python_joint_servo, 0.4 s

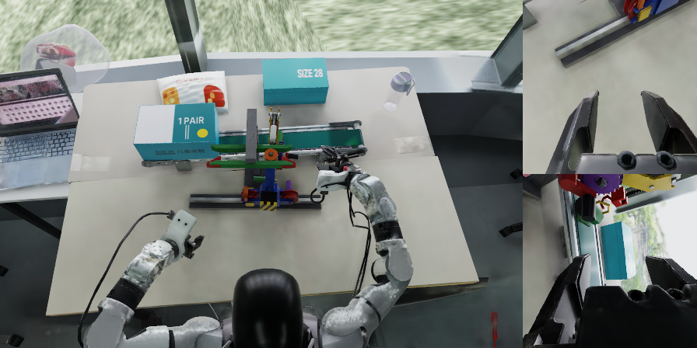R joints -66 -59 38 33 4 -21 32, 450 -155 191, 77 52 -36, 47 -9 88, 49. L joints -36 118 -29 -29 -101 34 -10, 264 185 139, 54 -34 -77, -54 -84 -1, 38. Camera -30 8 1063, 45 0 -90, -3 -100 -2
right.servo_j([-1.160, -1.023, 0.666, 0.571, 0.078, -0.358, 0.564])
right.gripper.move(0.049)
left.servo_j([-0.621, 2.061, -0.505, -0.500, -1.768, 0.588, -0.168])
left.gripper.move(0.038)

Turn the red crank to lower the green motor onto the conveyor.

finish()
